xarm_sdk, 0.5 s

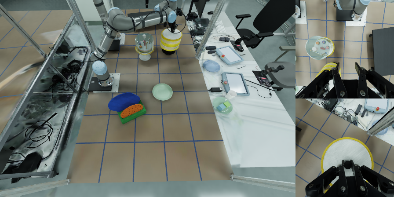R 697 105 270, 21 13 -97, 51 -86 0, 27. L 427 253 438, -1 0 -100, -5 100 0, 57. Camera 424 -1125 998, 0 49 -87, 100 -1 -1
right.set_servo_cartesian([697.2, 105.4, 270.0, -179.9, -14.3, 31.0])
right.set_gripper_position(261)
left.set_servo_cartesian([427.3, 252.9, 438.2, 179.9, -0.5, -177.0])
left.set_gripper_position(555)

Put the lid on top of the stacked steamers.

right.set_servo_cartesian([692.9, 101.4, 271.7, -179.9, -14.5, 31.0])
right.set_gripper_position(3)
left.set_servo_cartesian([427.4, 252.9, 438.2, 179.9, -0.6, -177.0])
left.set_gripper_position(552)
